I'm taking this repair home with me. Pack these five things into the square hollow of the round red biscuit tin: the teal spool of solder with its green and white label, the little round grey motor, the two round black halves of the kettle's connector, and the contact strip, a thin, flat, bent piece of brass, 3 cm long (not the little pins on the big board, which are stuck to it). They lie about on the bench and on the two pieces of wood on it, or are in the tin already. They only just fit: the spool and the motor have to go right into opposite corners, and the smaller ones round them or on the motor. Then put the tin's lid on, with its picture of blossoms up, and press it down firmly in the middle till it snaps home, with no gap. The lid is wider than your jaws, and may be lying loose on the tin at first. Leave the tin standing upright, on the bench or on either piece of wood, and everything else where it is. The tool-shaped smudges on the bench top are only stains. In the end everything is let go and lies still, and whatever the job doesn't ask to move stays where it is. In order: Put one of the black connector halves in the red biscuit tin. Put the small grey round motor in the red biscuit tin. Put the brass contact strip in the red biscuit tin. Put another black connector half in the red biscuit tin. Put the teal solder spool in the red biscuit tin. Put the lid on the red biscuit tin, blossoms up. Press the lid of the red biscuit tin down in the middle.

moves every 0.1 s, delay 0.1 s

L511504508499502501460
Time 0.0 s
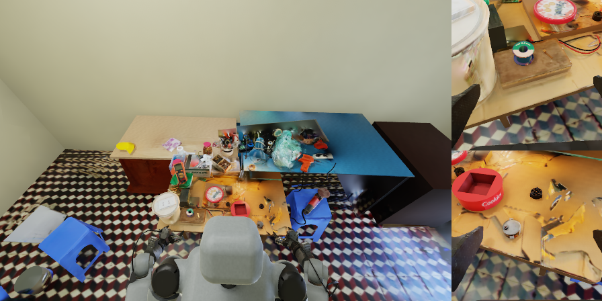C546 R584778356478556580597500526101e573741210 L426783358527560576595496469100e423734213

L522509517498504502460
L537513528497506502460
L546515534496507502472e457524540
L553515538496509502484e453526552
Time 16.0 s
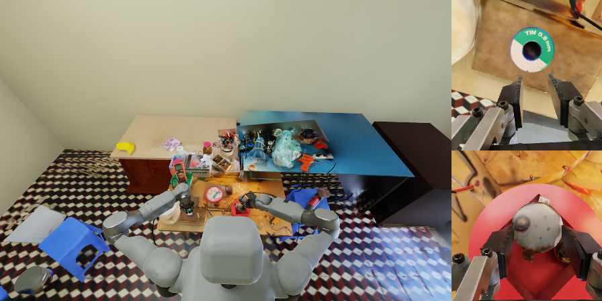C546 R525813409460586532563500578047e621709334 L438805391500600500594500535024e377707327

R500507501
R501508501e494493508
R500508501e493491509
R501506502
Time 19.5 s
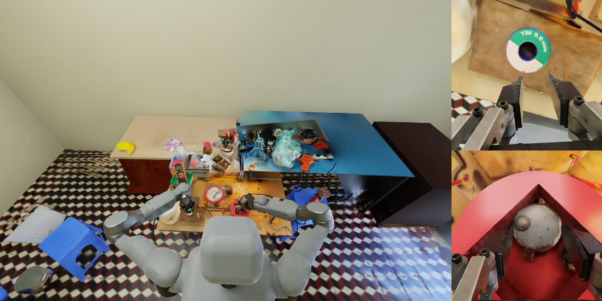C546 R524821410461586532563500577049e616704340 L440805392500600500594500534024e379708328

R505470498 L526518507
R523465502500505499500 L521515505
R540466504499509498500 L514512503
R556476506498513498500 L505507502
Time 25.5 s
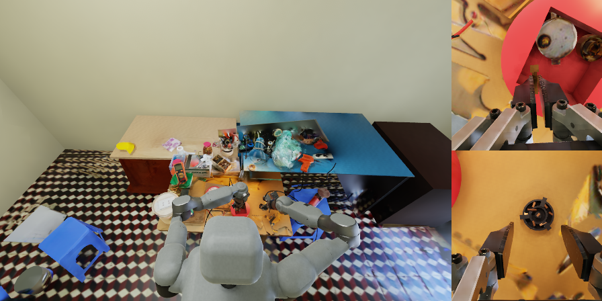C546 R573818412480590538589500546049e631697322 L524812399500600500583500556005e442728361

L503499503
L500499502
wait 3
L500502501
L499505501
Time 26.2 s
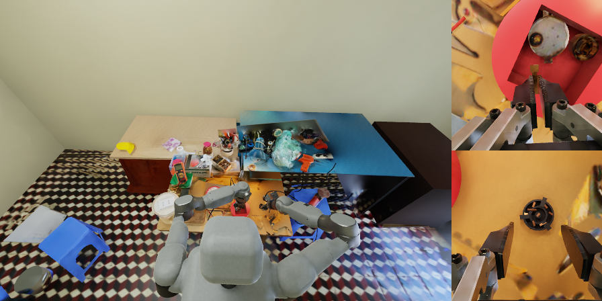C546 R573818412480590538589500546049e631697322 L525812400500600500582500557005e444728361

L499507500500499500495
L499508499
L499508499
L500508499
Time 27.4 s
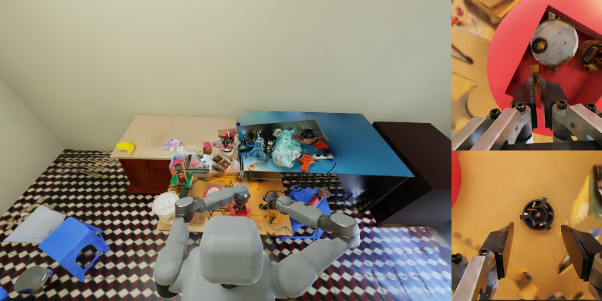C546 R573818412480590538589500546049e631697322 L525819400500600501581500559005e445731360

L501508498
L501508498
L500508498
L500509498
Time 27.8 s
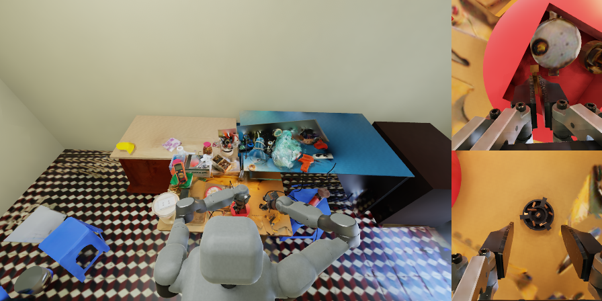C546 R573818412480590538589500546049e631697322 L525821400500600501581500559005e446732359

L500508499
L501508499
L501508499
L501506498
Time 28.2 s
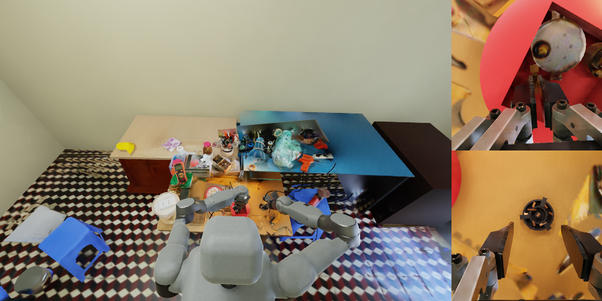C546 R573818412480590538589500546049e631697322 L524824400500600501581500559005e446732359

L500503498
L501502498
L501502498
L501502498
L501502499
hold
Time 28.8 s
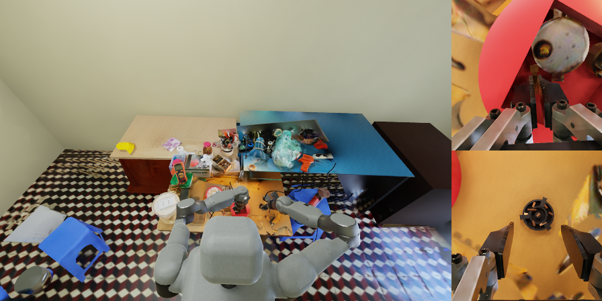C546 R573818412480590538589500546049e631697322 L524825400500600500581500559005e446733359

hold
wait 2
L500500500500499500514
L500500500500499500505
hold
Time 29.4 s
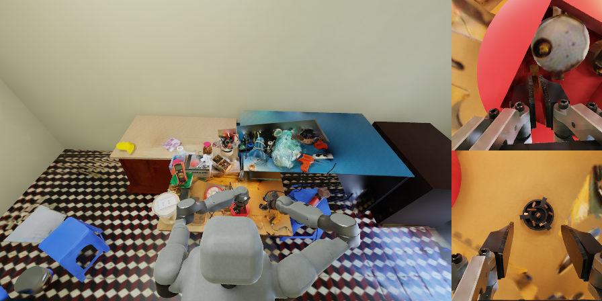C546 R573818412480590538589500546049e631697322 L525825400500600500581500558009e446733359

hold
hold
hold
hold
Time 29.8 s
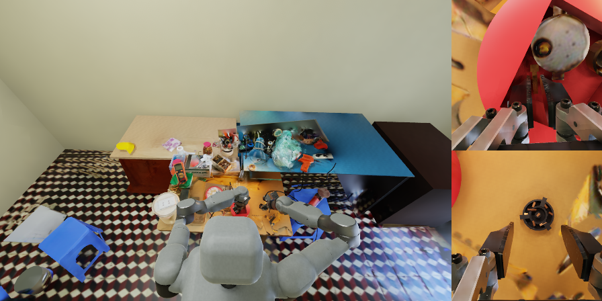C546 R573818412480590538589500546049e631697322 L525825400500600500581500558009e446733359

R500508504 L500491500
R499517507 L500482500
R499520506 L501474501
R499519504 L501471501
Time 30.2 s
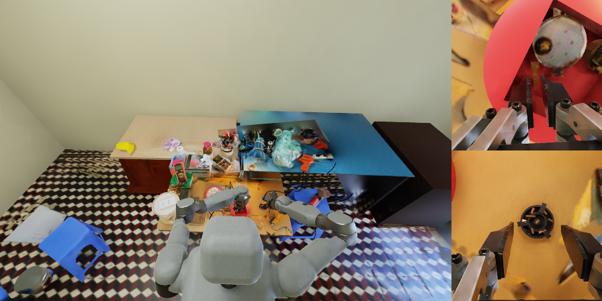C546 R572822414480590538589500546049e629698324 L524821399499600500581500559009e446732359

R500511502 L501476501
R500505500 L501482501
L500490500
L500495500
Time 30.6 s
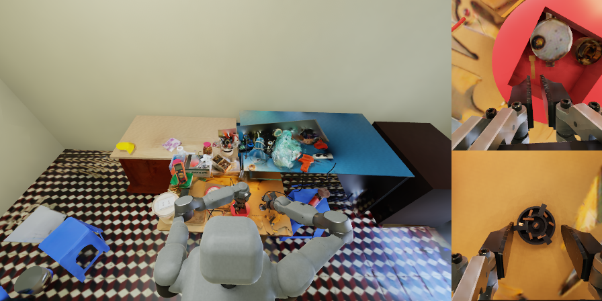C546 R572825415481590538589499546049e628700327 L525813400500600500581500559009e444729361

hold
hold
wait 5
R500500500500500500460 L500500500500500500540
R500500500500500500460 L500500500500500500540
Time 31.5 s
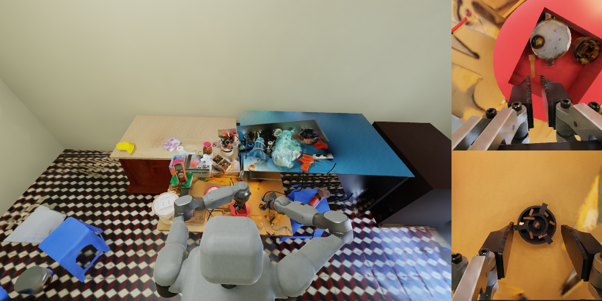C546 R572826415481590538589500546044e628700327 L525812400500600500581500559014e444728361

R500500500500500500462 L500500500500500500540
R500500500500500500466 L500500500500500500527
R500499500500500500466 L500500500500500500516
R500500500500500500466 L500500500500500500507
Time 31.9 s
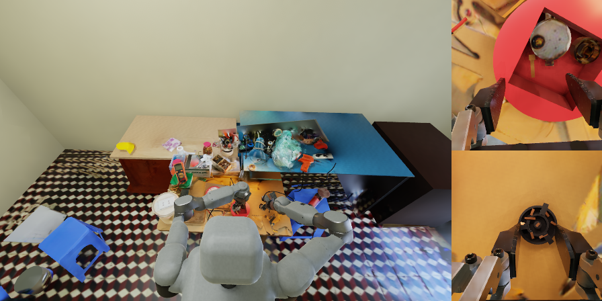C546 R572826415481590538589500546035e628700327 L525812400500600500581500559060e444728361

hold
hold
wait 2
R499486500 L485499498502501501500
R498472499 L471499496503502502500
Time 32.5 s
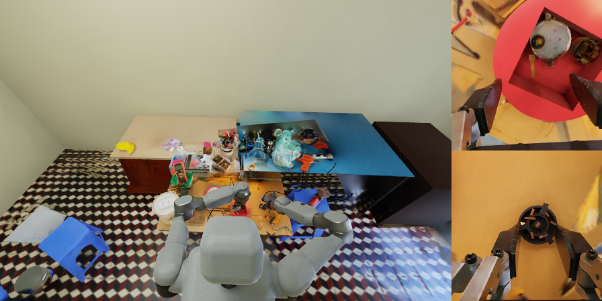C546 R572825415481591538589500546035e628700326 L524812400500600501581500558065e442728361

R479458499501495501490 L452499494506502504500
R460454497501491501490 L443497491507503505500
R444462495501487501490 L437497489507504506500
R438471494501485500490 L437497489507504505500
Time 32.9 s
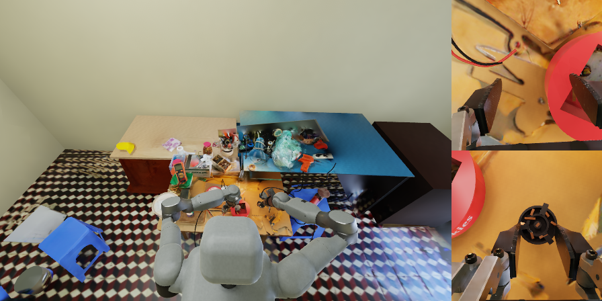C546 R563811414478591536585500553035e629695326 L504811399495599509582499557065e425726358

R435488491500484500490 L437497489507504505500e447478482
R434498492500485501490 L438496489508504505500e449474479
R443509492500487500490 L437496489508504506500
R452514493500488500490e470499530 L437497489507504505500
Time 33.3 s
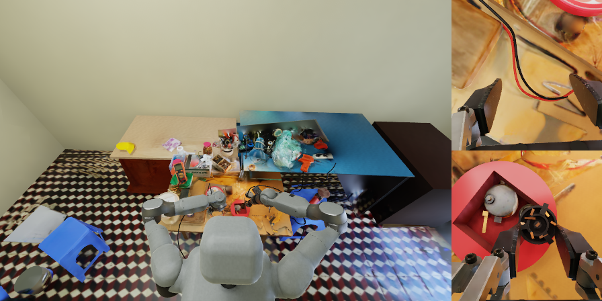C546 R537807411470590531572500570035e621694336 L477810397488597521585499553065e404718350

R467513495500492500490e475496523 L438497489507504505500
R481510498500495499490 L438497488507505506500
R493505501 L444498488506505505500
R498502501 L450499489505504504500
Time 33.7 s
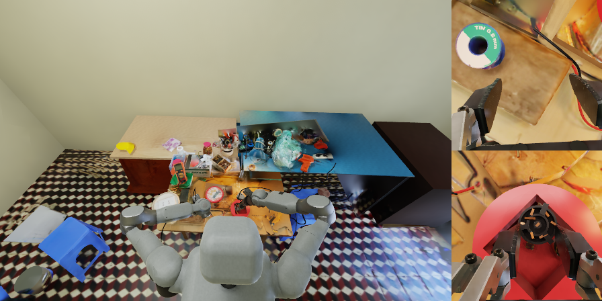C546 R524811410467590527564500577035e613693344 L452808395482593532587499550065e386712337

Re493487506 L464499491503503503500
Re491484507 L475501492501502502500
R502499502 L490501496
R502499502 L497502497
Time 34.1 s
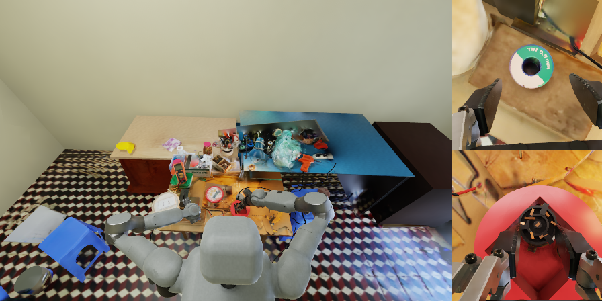C546 R524812410467590527564500577035e610691346 L438807393480591537588499548065e378708327

L502502498
L501502498
L501502498
hold
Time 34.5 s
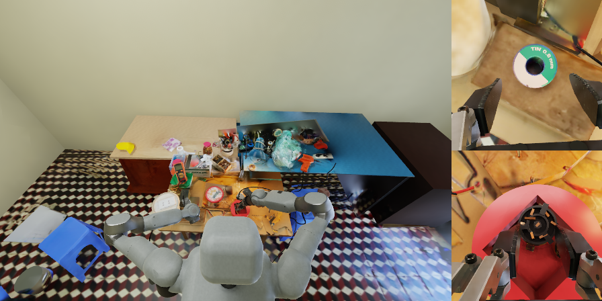C546 R524812410467591527564500577035e611690346 L437807393480591537588500547065e377707326

hold
hold
hold
R500503500
R500505501
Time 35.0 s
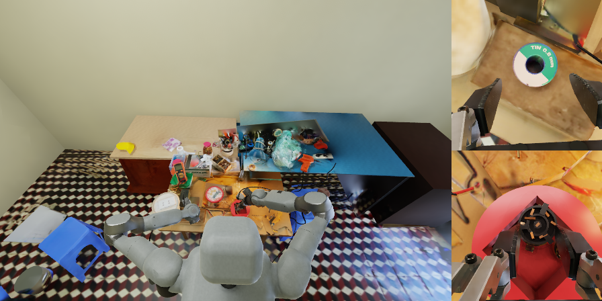C546 R524812410467590527564500577035e610690347 L438807392480591537588500547065e377707326

R501507501
R501508500e493497505
R501508499e492495505
R501507499
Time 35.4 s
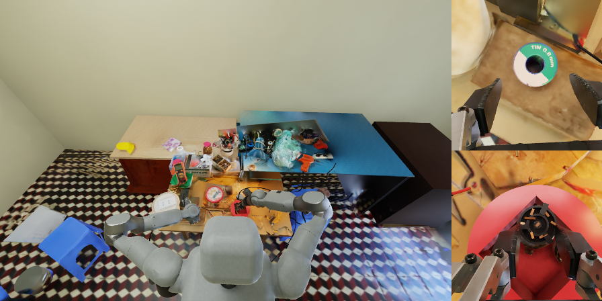C546 R524814411467590527564500577035e609690348 L438807392480591537588500547065e377707326

R501507501
R500507500
R501508498
R501508499
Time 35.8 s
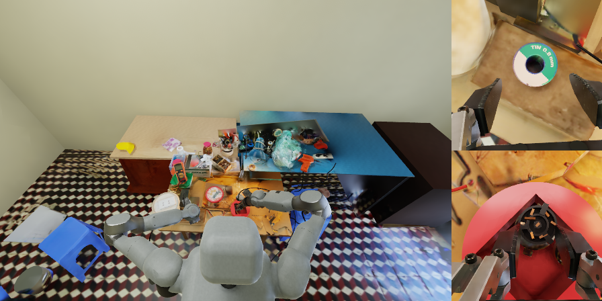C546 R524816411467590527564500577035e607690349 L438807392480591537588500547065e377707326

R501508499e494500504
R500508499e494499504
R501505499
hold
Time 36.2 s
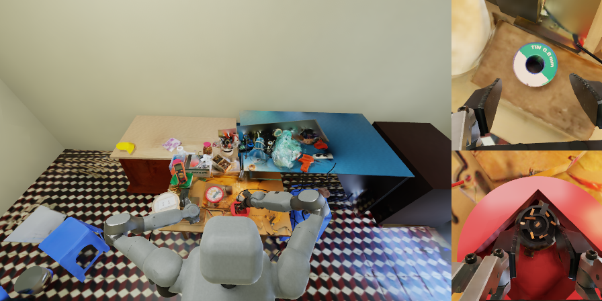C546 R524819411467590527564500577035e606690350 L438807392480591537588500547065e377707326

hold
hold
R500501499500500500514
hold
hold
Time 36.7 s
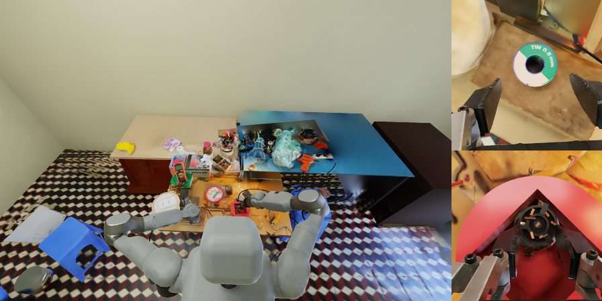C546 R524819411467590527564500577039e606690350 L438807392480591537588500547065e377707326

R500500500500500500494
R500500500500500500491
R500500500500500500493
hold
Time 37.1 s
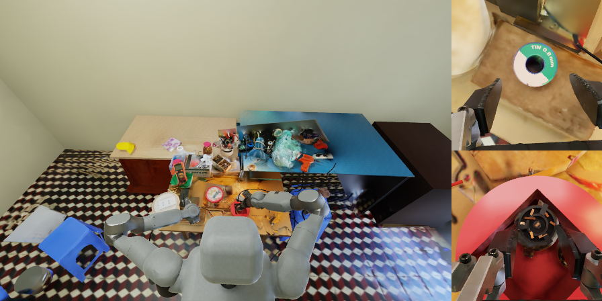C546 R524819411467590527564500577040e606690350 L438807392480591537588500547065e377708326

hold
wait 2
R500491500 L499509505
R500481500 L497519509
R499478501 L494522509
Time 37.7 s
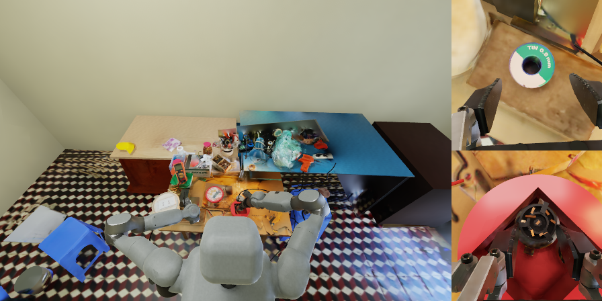C546 R525818410467591527564500577039e606690350 L438809394481591538589499546065e378708327

R498480502 L492519507
R499489500 L495511504
R499494501 L496504501
R499498499
